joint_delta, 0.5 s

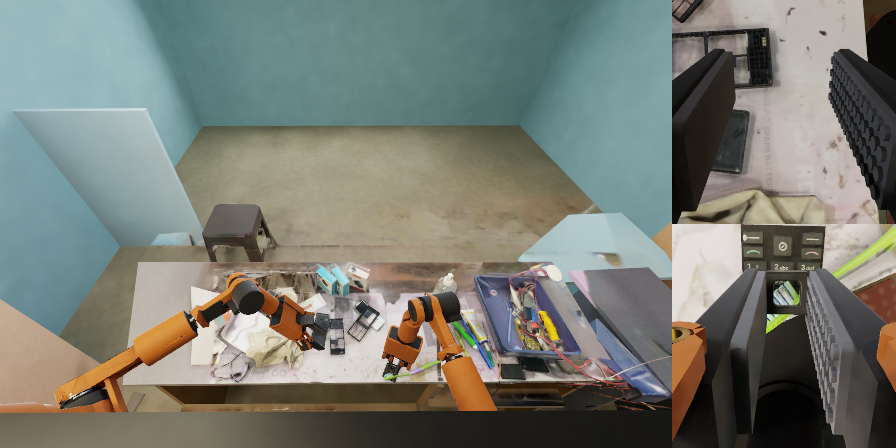R joints 114 -97 -100 -69 -2 94 37, 363 -170 60, 0 0 -100, -43 -90 0, 15. L joints -106 -85 143 -87 -37 68 43, 413 46 129, -2 -52 -85, -100 3 0, 37. Torso joints 150. Base. Camera 54 1 956, 71 0 -71, 0 -100 0

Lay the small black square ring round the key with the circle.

R510508485535517475524498 L500500500500500500500502 B500500500
